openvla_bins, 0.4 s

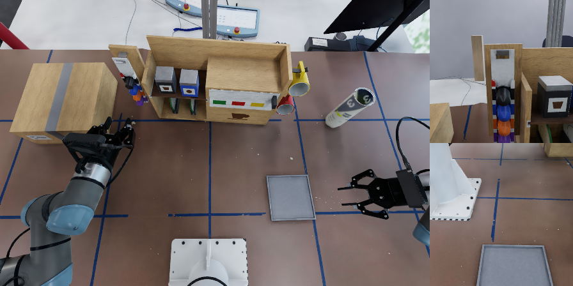R 398 166 620, -75 27 61, -6 -94 34, 43. L -296 -68 622, 6 -78 62, 100 7 0, 57. Camera 811, 2 -34 -94

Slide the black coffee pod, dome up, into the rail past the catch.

done
